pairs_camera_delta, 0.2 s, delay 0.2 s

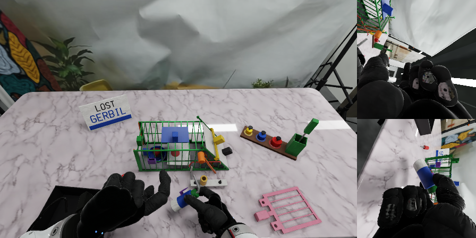R 30 222 517, -83 -42 37, -33 -16 -93, 30, tips -3 -128 197, -7 -173 194, 4 -124 127, 12 -119 122, 28 -129 114. L -55 127 384, 56 -25 79, 50 -66 -56, 46, tips -36 128 189, -34 182 188, -11 135 117, 3 131 110, 8 131 91. Camera 615, 1 -69 -73

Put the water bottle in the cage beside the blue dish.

R: position x=-2 y=-43 z=-43 rotation rx=-9.4 ry=-16.2 rz=+14.9 grip=-15 thumb thumb_x=-1 thumb_y=+0 thumb_z=+0 index index_x=+0 index_y=-1 index_z=+0 | L: position x=+0 y=+0 z=+0 grip=+2 thumb thumb_x=+0 thumb_y=+0 thumb_z=+0 index index_x=+0 index_y=+0 index_z=+0
